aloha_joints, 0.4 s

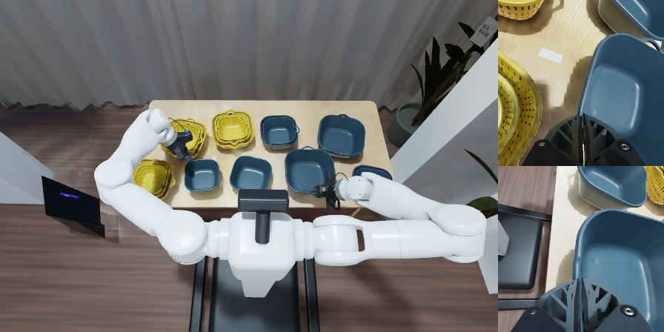R joints -83 19 46 -131 26 -2 23, 278 -231 118, 28 50 -82, 95 1 32, 2. L joints 4 -32 17 -69 -41 26 -73, 424 292 102, -13 -43 -89, -88 -35 30, 1. Camera -193 31 1240, 46 0 -89, 1 -100 0
[0.077, -0.564, 0.303, -1.198, -0.713, 0.450, -1.278, 0.02, -1.452, 0.338, 0.797, -2.281, 0.458, -0.038, 0.396, 0.03]

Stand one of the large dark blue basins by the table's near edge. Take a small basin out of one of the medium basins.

[0.089, -0.579, 0.308, -1.175, -0.715, 0.429, -1.275, 0.00, -1.466, 0.314, 0.793, -2.272, 0.437, -0.029, 0.387, 0.00]
